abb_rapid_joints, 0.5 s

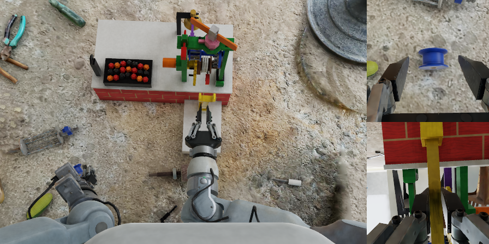R joints -52 70 -50 78 -151 -24 -69, 428 -46 151, 97 -5 -24, 5 100 -1, 14. L joints 59 -38 42 -105 -84 -30 -69, 264 309 72, 47 35 -81, 60 -80 0, 60. Camera 104 12 1201, 26 0 -97, -1 -100 0
T_ROB_R: MoveAbsJ [-52.2,69.9,-49.8,78.2,-150.9,-24.2,-69.0], vmax, fine, tool0;
T_ROB_R: g_MoveTo 14.0;
T_ROB_L: MoveAbsJ [59.3,-38.0,42.2,-104.8,-83.6,-29.9,-68.6], vmax, fine, tool0;
T_ROB_L: g_MoveTo 60.1;

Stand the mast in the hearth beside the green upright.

T_ROB_R: MoveAbsJ [-51.9,70.6,-49.9,76.2,-150.4,-25.3,-68.2], vmax, fine, tool0;
T_ROB_R: g_MoveTo 0.0;
T_ROB_L: g_MoveTo 61.2;
